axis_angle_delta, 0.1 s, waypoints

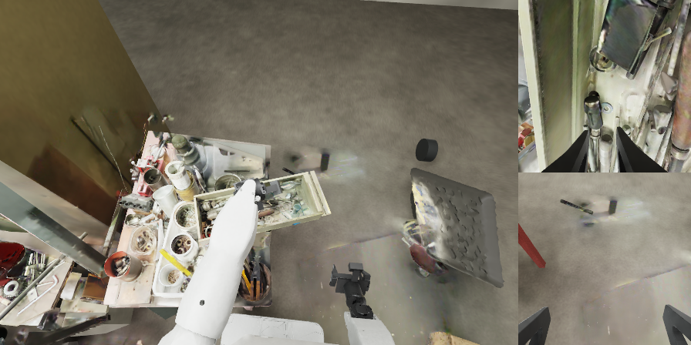R 368 -247 21, 81 -2 -59, 0 -100 4, 89. L 509 141 276, 33 12 -94, -85 -39 -35, 21. Base. Head 6 59. Camera 155 64 1059, 51 5 -86, 10 -100 -1

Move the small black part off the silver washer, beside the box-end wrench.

right position: 0.0 0.0 0.0; rotation: 0.87 0.48 0.11 0.2
left position: 0.2 -0.1 0.0; gripper: 2.1
head: 0.0 0.2
